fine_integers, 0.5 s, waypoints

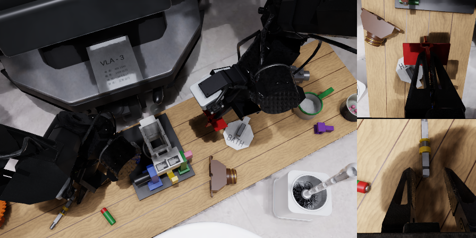R 248 -174 169, 38 -58 -73, -79 -60 7, 31. L 223 159 288, 11 -44 -89, -99 -16 -4, 3. Camera 427 4 912, -33 12 -94, 34 94 0
24838,-17431,16860,23506,-11283,8881,3088,22320,15868,28799,21377,-18381,5427,285

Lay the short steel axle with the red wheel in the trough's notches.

25586,-18115,15786,23455,-11372,8947,3019,22305,15881,28810,21381,-18380,5423,0
